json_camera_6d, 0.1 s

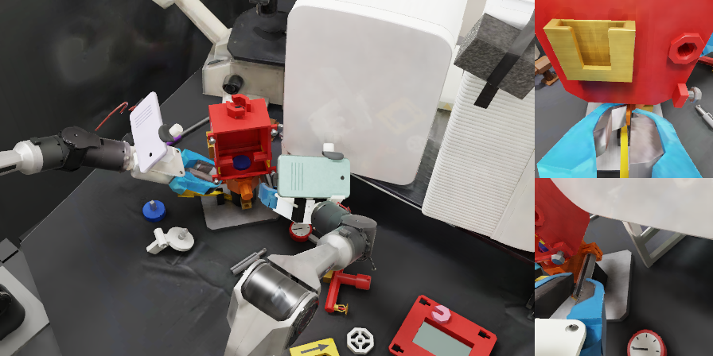R 7 28 1288, -41 -28 87, 90 2 43, 14. L -104 -2 1317, 84 16 51, 23 76 -61, 10. Camera 1119, 0 -63 -78
{"right": {"position": [0.007, 0.028, 1.288], "rotation": [0.138, -0.959, -0.249, 0.903, 0.018, 0.430], "gripper": 0.014}, "left": {"position": [-0.104, -0.002, 1.317], "rotation": [0.488, -0.633, -0.601, 0.227, 0.757, -0.613], "gripper": 0.010}}

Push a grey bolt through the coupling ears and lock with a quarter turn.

{"right": {"position": [0.008, 0.027, 1.288], "rotation": [0.280, -0.943, -0.178, 0.822, 0.140, 0.552], "gripper": 0.000}, "left": {"position": [-0.104, -0.001, 1.317], "rotation": [0.488, -0.633, -0.601, 0.227, 0.757, -0.613], "gripper": 0.000}}
